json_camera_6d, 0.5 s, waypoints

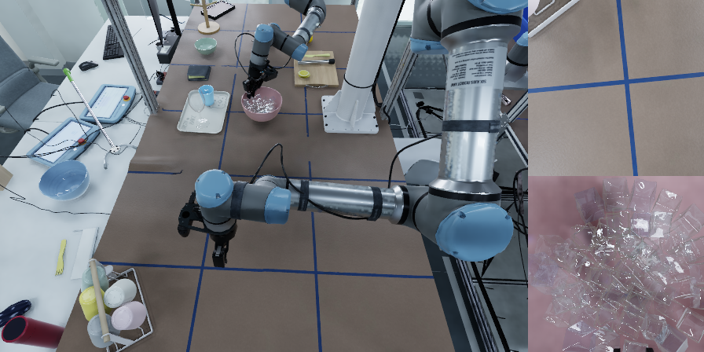R -65 -400 1425, -22 67 71, -65 44 -62, 25. L -107 202 822, -2 59 81, 12 -80 58, 88. Camera 1017, -1 -58 -82
{"right": {"position": [-0.065, -0.400, 1.425], "rotation": [0.728, 0.597, -0.336, -0.649, 0.442, -0.620], "gripper": 0.025}, "left": {"position": [-0.107, 0.202, 0.822], "rotation": [-0.993, -0.108, 0.055, 0.120, -0.803, 0.583], "gripper": 0.088}}

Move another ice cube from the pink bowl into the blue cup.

{"right": {"position": [-0.051, -0.435, 1.355], "rotation": [0.733, 0.556, -0.392, -0.680, 0.588, -0.438], "gripper": 0.000}, "left": {"position": [-0.107, 0.202, 0.822], "rotation": [-0.993, -0.108, 0.055, 0.120, -0.803, 0.583], "gripper": 0.088}}
